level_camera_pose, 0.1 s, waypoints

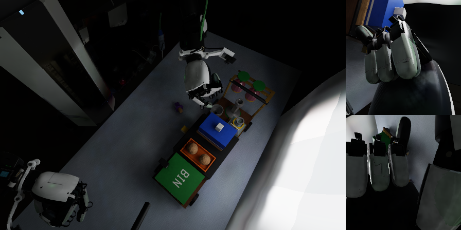R -285 569 -52, 3 94 -34, -99 0 -10, 46, tips 39 103 69, 40 33 75, 23 74 8, 39 72 -5, 53 72 -17. L 133 567 326, 17 97 -18, -19 -15 -97, 46, tips 29 -108 73, 30 -36 77, 20 -74 9, 32 -73 -5, 47 -73 -20. Camera 717, 0 91 41, 100 0 0
R429642237503594466401500490046t500500500i500500500m500500500r500500500l500500500 L533642332517597482481485403046t500500500i500500500m500500500r500500500l500500500

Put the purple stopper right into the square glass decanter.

R429642237504594467401500490049i500501500 L528646333522595478465487407045t500501500i500499500
